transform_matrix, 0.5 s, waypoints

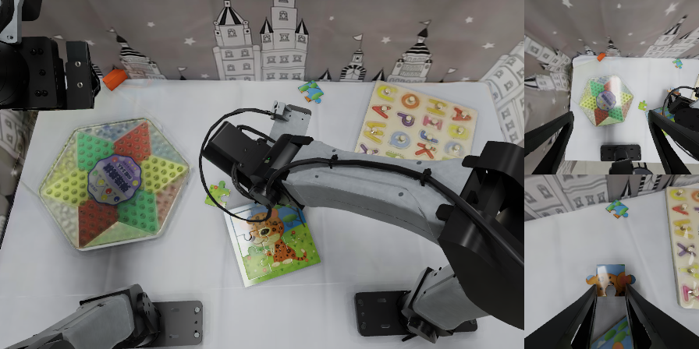R 279 -20 63, 58 -19 -79, -31 -95 0, 38. L 271 271 314, 47 0 -88, 0 -100 0, 98. Camera 10 38 684, 35 -3 -94, -4 -100 1
right matrix: 0.752 -0.313 0.580 0.279 -0.248 -0.950 -0.191 -0.020 0.611 -0.001 -0.792 0.063; gripper: 0.038
left matrix: 0.882 0.001 0.471 0.271 0.003 -1.000 -0.002 0.271 0.471 0.003 -0.882 0.314; gripper: 0.098

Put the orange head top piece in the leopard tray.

right matrix: 0.758 0.197 0.621 0.179 0.118 -0.979 0.167 0.011 0.641 -0.053 -0.766 0.075; gripper: 0.034
left matrix: 0.882 0.002 0.471 0.271 0.004 -1.000 -0.002 0.271 0.471 0.004 -0.882 0.314
